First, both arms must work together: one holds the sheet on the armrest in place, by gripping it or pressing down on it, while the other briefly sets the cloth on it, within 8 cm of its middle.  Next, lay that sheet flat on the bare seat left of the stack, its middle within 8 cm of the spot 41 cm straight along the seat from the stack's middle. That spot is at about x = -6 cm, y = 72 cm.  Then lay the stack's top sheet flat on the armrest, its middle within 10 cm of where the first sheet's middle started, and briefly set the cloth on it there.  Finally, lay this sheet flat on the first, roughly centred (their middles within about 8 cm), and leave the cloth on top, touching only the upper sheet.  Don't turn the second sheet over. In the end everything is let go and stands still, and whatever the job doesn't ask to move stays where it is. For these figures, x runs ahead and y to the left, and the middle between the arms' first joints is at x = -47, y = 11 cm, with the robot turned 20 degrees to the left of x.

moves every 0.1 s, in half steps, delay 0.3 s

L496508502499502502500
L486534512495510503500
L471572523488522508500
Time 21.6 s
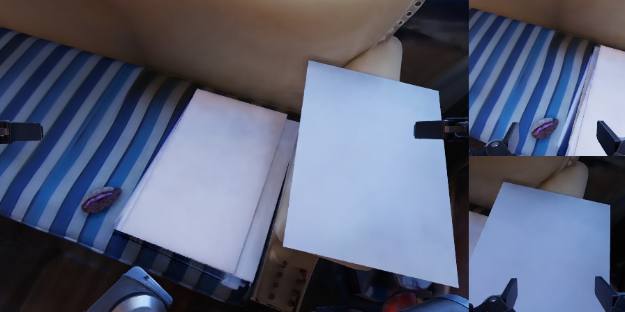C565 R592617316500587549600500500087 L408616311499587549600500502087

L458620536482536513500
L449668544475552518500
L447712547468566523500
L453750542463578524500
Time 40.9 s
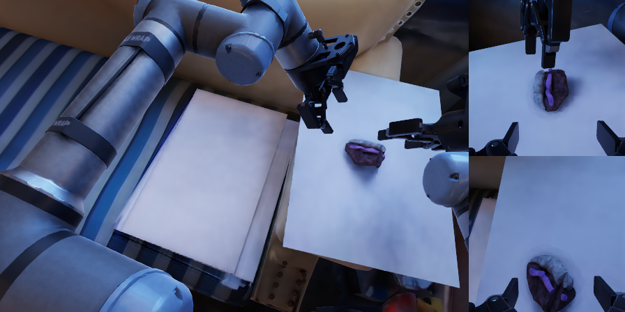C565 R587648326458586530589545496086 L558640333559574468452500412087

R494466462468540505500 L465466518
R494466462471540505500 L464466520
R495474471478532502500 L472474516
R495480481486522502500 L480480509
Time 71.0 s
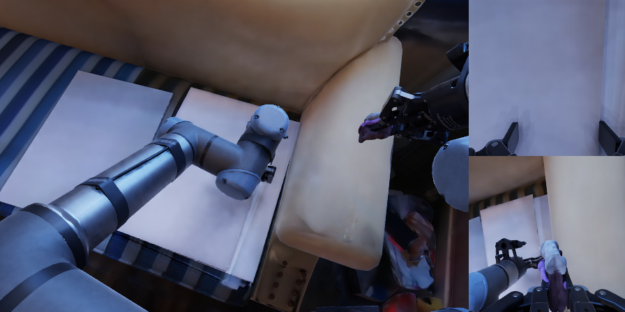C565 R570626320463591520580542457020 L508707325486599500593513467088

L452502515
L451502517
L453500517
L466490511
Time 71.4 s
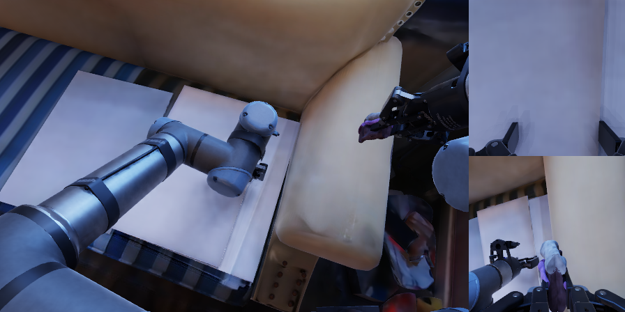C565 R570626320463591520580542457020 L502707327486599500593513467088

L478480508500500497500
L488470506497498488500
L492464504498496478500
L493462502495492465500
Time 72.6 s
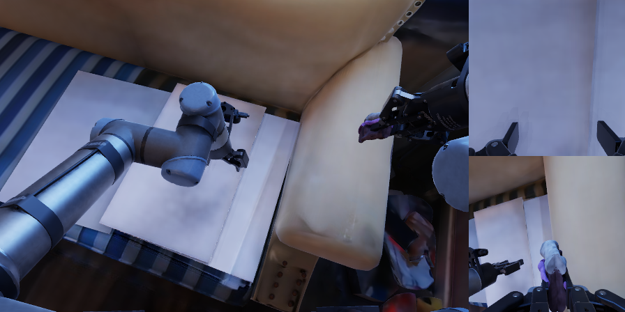C565 R570626320463591520580542457020 L495699330516599496595483473088

L488456506495488442500
L491466505497490456500
L493476505498492470500
L496484502498496483500
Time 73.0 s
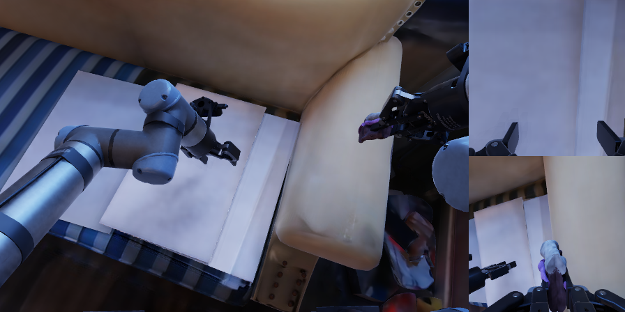C565 R570626320463591520580542457020 L494693330539592496589461479088

L499492502499498492500
L499496502
hold
hold
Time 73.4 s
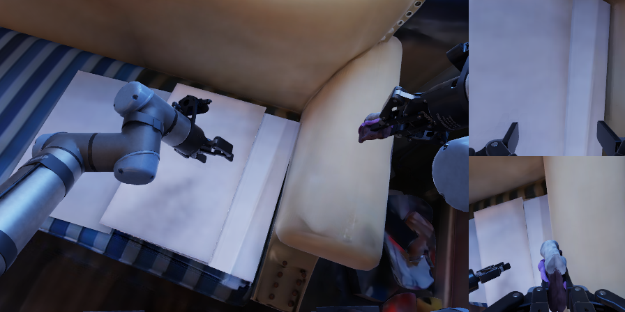C565 R570626320463591520580542457020 L493690331553585496583448482088

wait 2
L493502502498500499500
L481506508494502495500
L460512514489502488500
L434518524484504482500
L410520533478504473500
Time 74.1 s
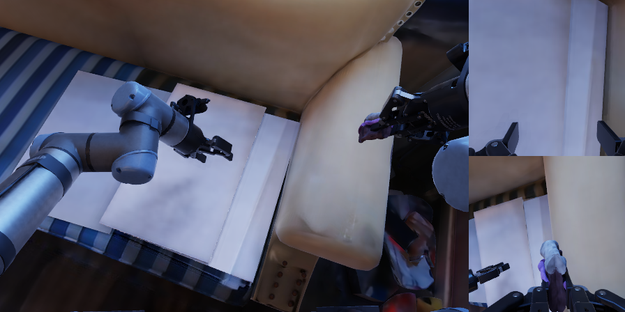C565 R570626320463591520580542457020 L493690331554584496583446483088

L385518541476502463500
L363512546475500452500
L345504553478494444500
L331494557483488435500
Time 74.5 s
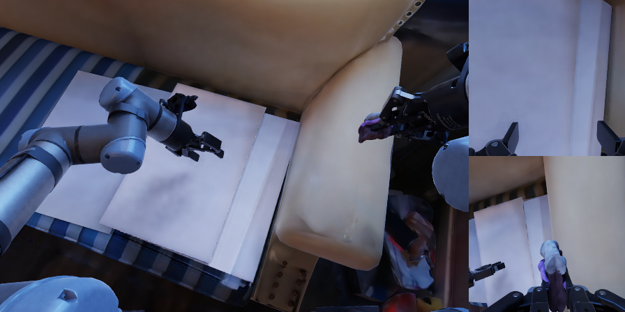C565 R570626320463591520580542457020 L486692333559580490579440485088

L320484561488480432500
L312476562495474429500
L310470561501468432500
L316468557506464438500
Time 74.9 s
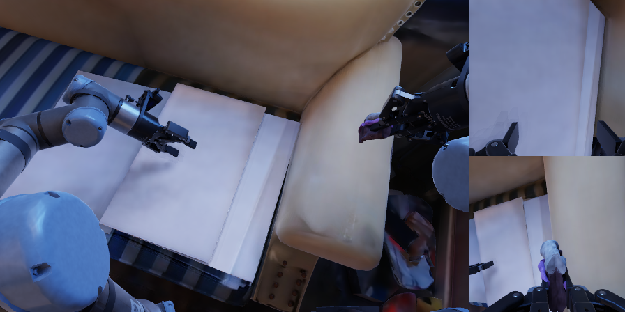C565 R570626320463591520580542457020 L468692339575564484563423493088

L331470551508462445500
L354474542509466456500
L388482531508474468500
L428490519505482481500
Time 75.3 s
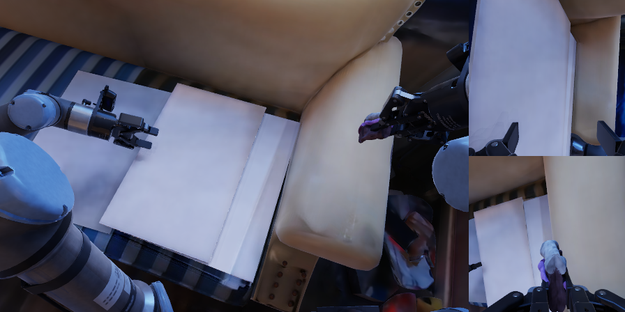C565 R570626321463591520580542457020 L446689347592539493539408500088

L457494512503490490500
L479498507501494496500
L490500502
L496500502
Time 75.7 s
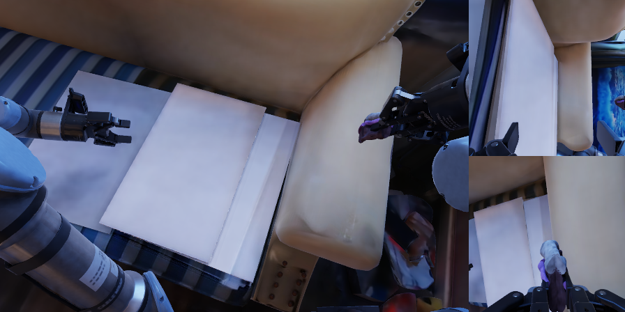C565 R570626321463591520580542457020 L431687351597525505525403501088

hold
hold
hold
hold
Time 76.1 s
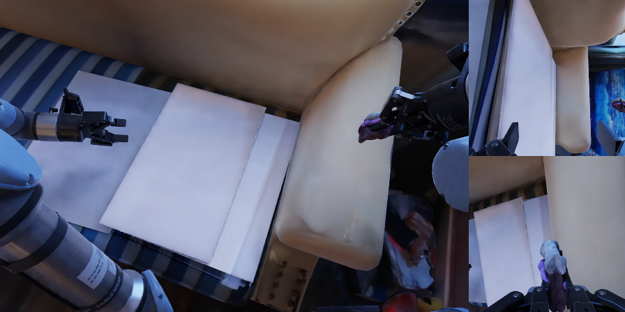C565 R570626321463591520580542457020 L429686351597524507524403501088

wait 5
L503512500501500498500
L507524501
L510534500501500496500
L516542500
L516544500501500493500
L517546501501500493500
L517546501501498493500
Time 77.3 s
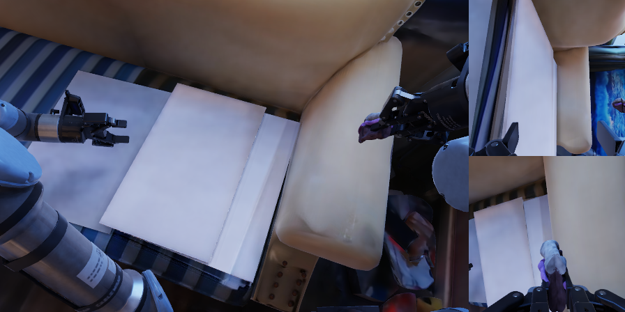C565 R570626321463591520580542457020 L430688352597523508523403501088

L514540501
L516536500
L517532501501498496500
L523526500
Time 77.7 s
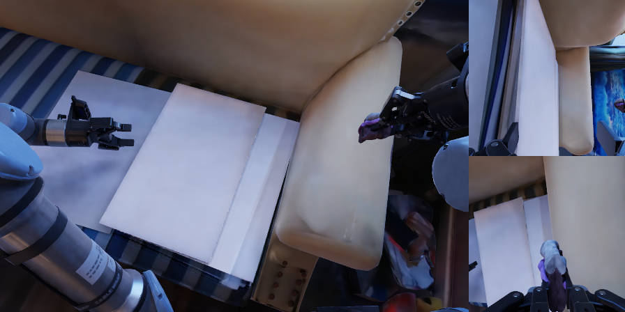C565 R570626321463591520580542457020 L432694352598521508521402500088

L527520501499500494500
L534512502
L542506503
L546502503499500494500
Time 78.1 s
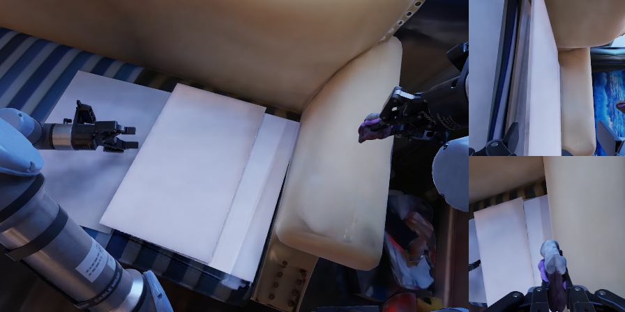C565 R570626321463591520580542457020 L433698352598519509519402500088

L537502502
L537500502
L536500500501500496500
L527500501
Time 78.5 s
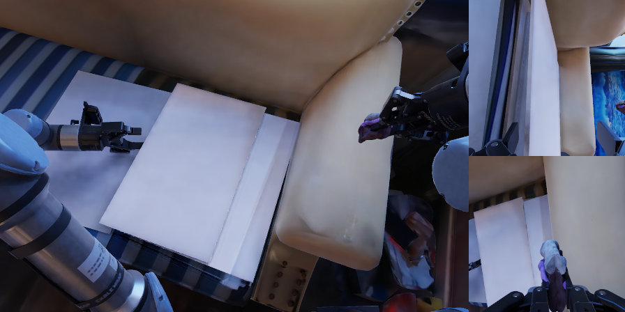C565 R570626321463591520580542457020 L438699352598517508517401501088

L520500501
L513500500500500497460
L508500499498500499460
L504500498500500500460
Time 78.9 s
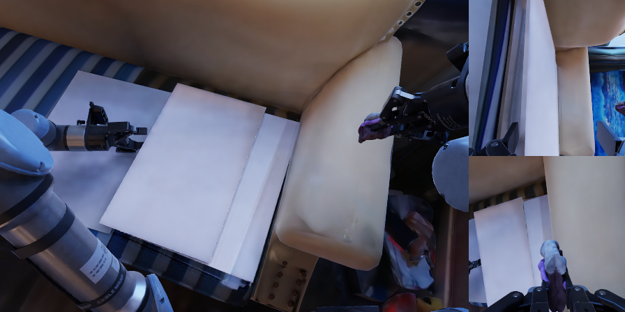C565 R570626321463591520580542457020 L442699353598516508516401500088

hold
L501498498500500500460
L501498498500500500460
L501498498500500500460
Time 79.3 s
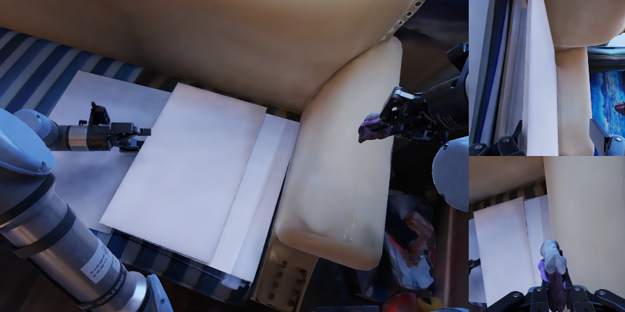C565 R570626321463591520580542457020 L443699353598515508515401500067

L501498498500500500460
L501498498500500500464
L501498498500500500478
L501486498500500500490
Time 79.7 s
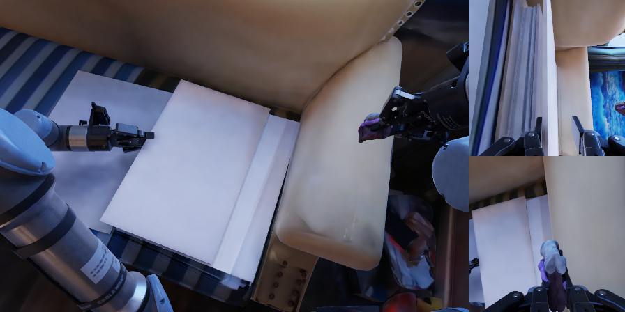C565 R570626321463591520580542457020 L443699353598515508515401500030

L503474500500500500492
L502462501500500500494
L502458501500500500494
L503454500500500497494
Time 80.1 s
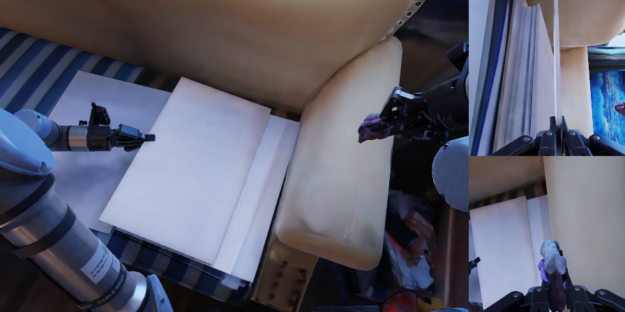C565 R570626321463591520580542457020 L443699352598515508515401501007

L504452498
L505450497499500494494
L508450496
L508450496499500494494
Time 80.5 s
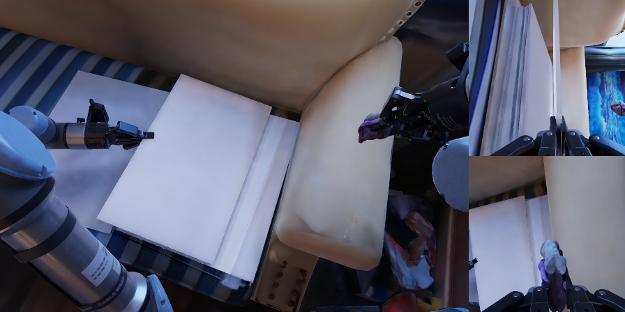C565 R570626321463591520580542457020 L443694352599515508515401501006

L508450496499500494494
L508448496499500494494
L508454496
L508454496499498494494
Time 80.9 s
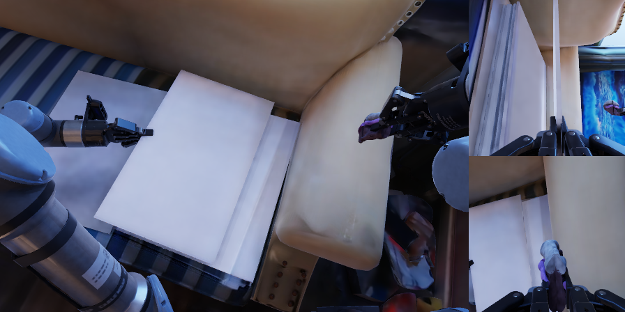C565 R570626321463591520580542457020 L444689352599513508513401501006

L508454496499498494494
L509454495499498492494
L509452495499500492494
L509450495499500492494
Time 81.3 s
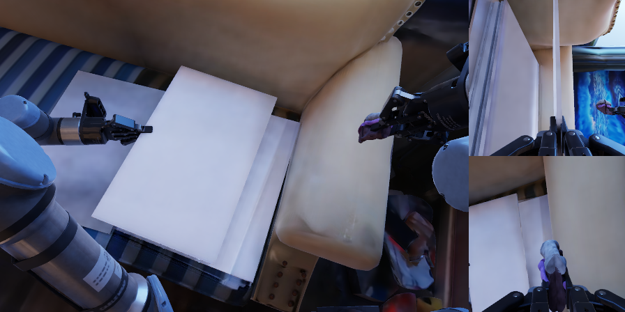C565 R570626321463591520580542457020 L445683351599510508510401502006

L509450495498500493494
L509448495499500494494
L508454496
L508454496499500494494
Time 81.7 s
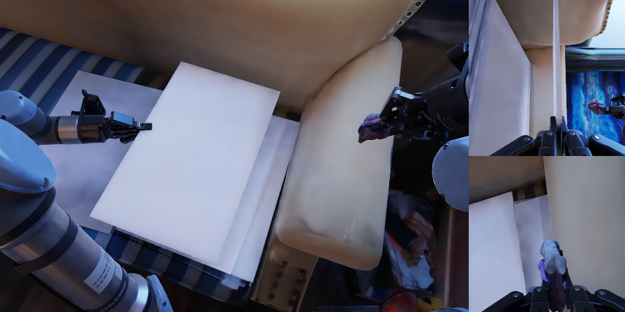C565 R570626320463591520580542457019 L446678350599507508507400503006

L508454496499500494494
L509452495498500493494
L509452495498500493494
L511450496498500493494
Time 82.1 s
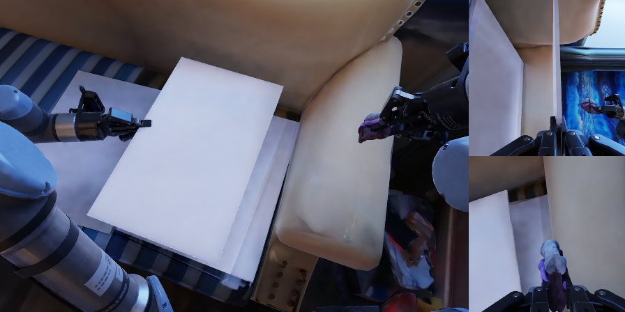C565 R570626320463591520580542457019 L447672349600505508505400503006

L511450496499500494494
L511448496501498493494
L508456496499498494494
L509456495499498494494
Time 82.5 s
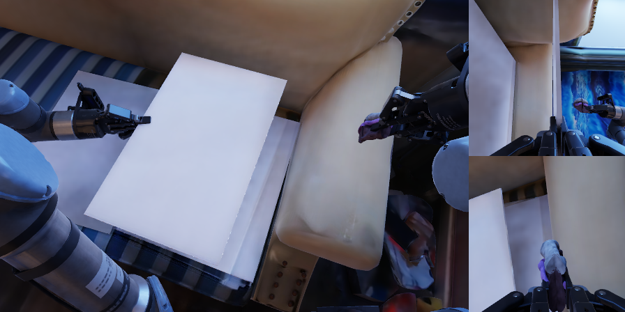C565 R570626320463591520580542457019 L448667349600502508502400504006

L509454495499500494494
L509452495499500494494
L509450495498500493494
L509450495498500493494
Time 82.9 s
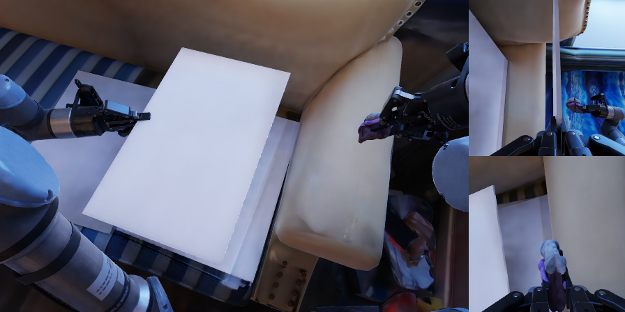C565 R570626320463591520580542457019 L449661348600499509499400505006

L509454495499500494494
L505466497
L504476498
L503486500
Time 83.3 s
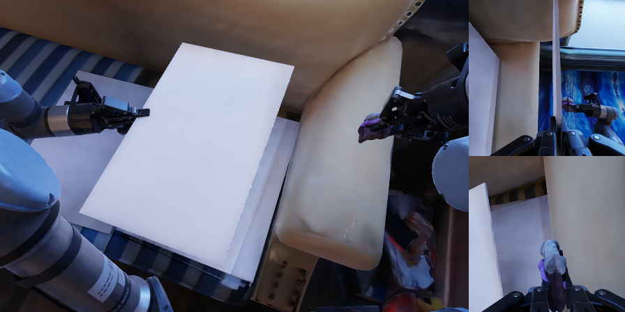C565 R570626320463591520580542457019 L450656347600497509496400506006

L502492501
L502496501
hold
hold
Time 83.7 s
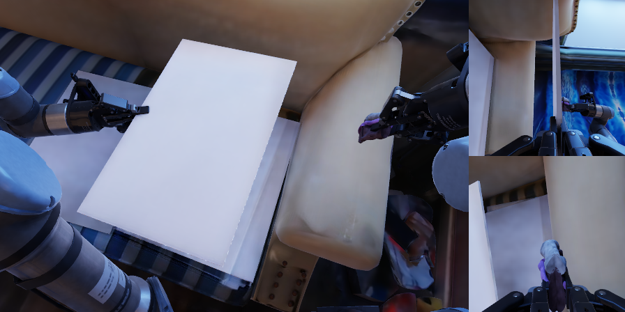C565 R570626320463591520580542457019 L451653347600495509495400506006

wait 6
L514500501
L556500504
L617502504499498502494
L689504500499498504494
L755506486499496507494
L715506485499498507494
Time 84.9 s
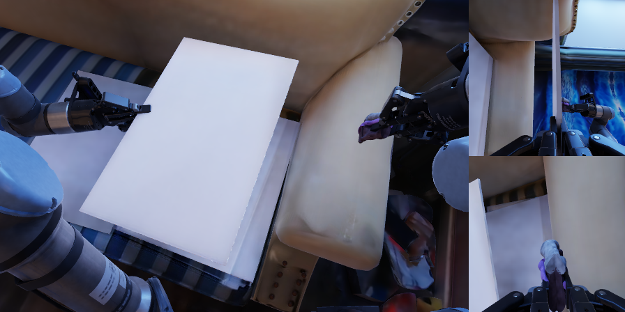C565 R570626320463591520580542457019 L454652347600496509495400505006

L748506463501498506494
L770504435501496506494
L718504442
L738502414
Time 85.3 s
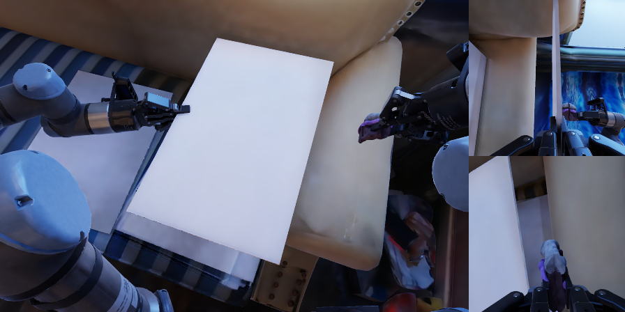C565 R570626320463591520580542457019 L479652347600498510497400505006

L741498388502496501494
L689498405
L688496387
L672496379501498498494
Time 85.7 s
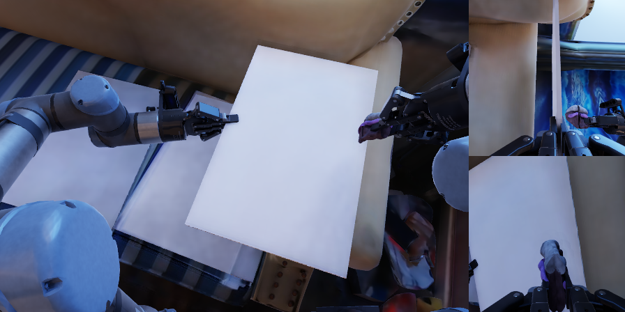C565 R570626320463591520580542457019 L508653340599500511499400505006

L653496379
L621498397503498497494
L580498426
L546500455
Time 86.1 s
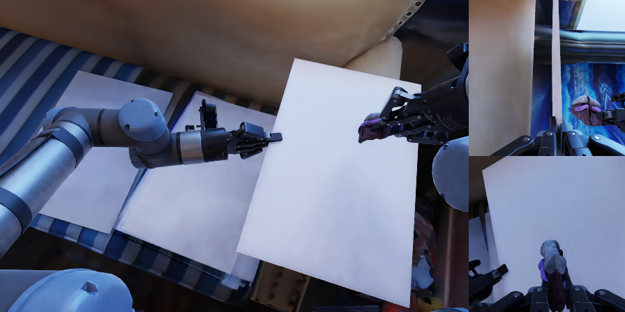C565 R570626320463591520580542457019 L531652327599500512499400504006

L523502475
L510502488
L505502494
hold
